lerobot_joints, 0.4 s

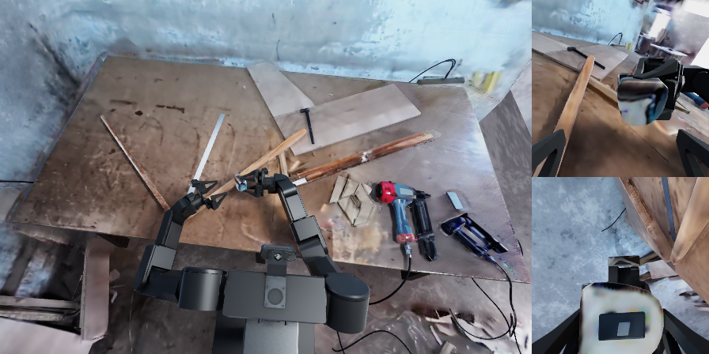R joints -37 -8 23 -68 -104 -38 63, 479 160 174, -5 99 -10, -39 -11 -91, 63. L joints 8 -41 -8 86 72 -43 -24, 441 259 180, 63 -77 -3, -71 -60 36, 94. Camera -82 29 1271, 48 3 -88, 9 -100 2
{"right_j1.pos": -36.7, "right_j2.pos": -7.6, "right_j3.pos": 23.4, "right_j4.pos": -67.9, "right_j5.pos": -103.6, "right_j6.pos": -37.9, "right_j7.pos": 62.9, "right_grip.pos": 63, "left_j1.pos": 8.5, "left_j2.pos": -40.9, "left_j3.pos": -8.2, "left_j4.pos": 86.2, "left_j5.pos": 71.7, "left_j6.pos": -43.3, "left_j7.pos": -23.8, "left_grip.pos": 94}

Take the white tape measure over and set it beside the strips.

{"right_j1.pos": -37.4, "right_j2.pos": -6.4, "right_j3.pos": 25.6, "right_j4.pos": -67.6, "right_j5.pos": -107.1, "right_j6.pos": -37.3, "right_j7.pos": 61.1, "right_grip.pos": 23, "left_j1.pos": 5.8, "left_j2.pos": -38.9, "left_j3.pos": -6.4, "left_j4.pos": 87.8, "left_j5.pos": 72.3, "left_j6.pos": -45.9, "left_j7.pos": -23.0, "left_grip.pos": 95}
